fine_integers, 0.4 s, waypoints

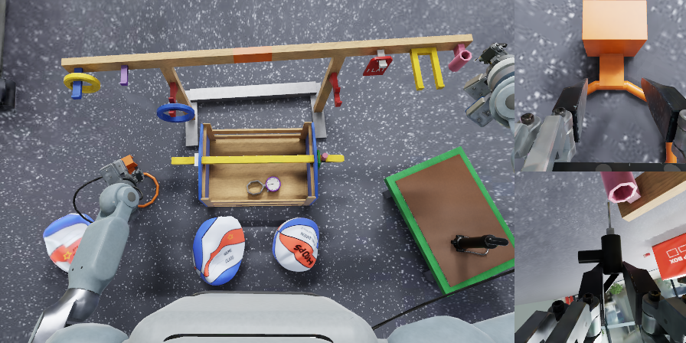R 622 -556 496, 74 -34 -58, 54 82 19, 18. L 430 436 40, 44 23 -87, 48 -88 1, 46. Camera 155 -8 1213, 24 1 -97, 0 -100 -1
62174,-55599,49603,7263,20673,-1116,1753,42961,43591,3953,-28302,-7343,-7647,4560

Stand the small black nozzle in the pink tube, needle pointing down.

63836,-54443,49144,5829,20515,-2085,316,42957,43732,3996,-28251,-7224,-7650,4473
